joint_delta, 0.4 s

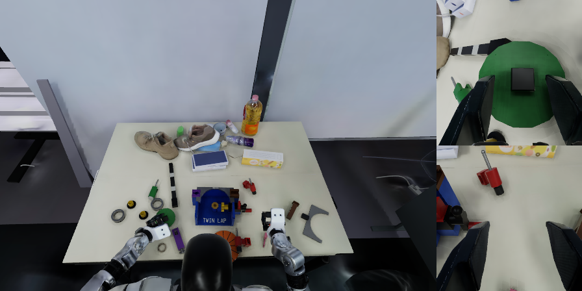R joints -12 -48 -24 -35 81 66 -30, 317 -226 128, 89 8 -45, 10 -100 0, 49. L joints 7 73 -9 -22 -9 6 -9, 285 208 52, 80 -35 -49, -60 -40 -69, 45. Camera -84 -17 987, 66 2 -75, 7 -100 3

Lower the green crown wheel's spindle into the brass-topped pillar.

R500500500500500500500501 L467489470516516516494494
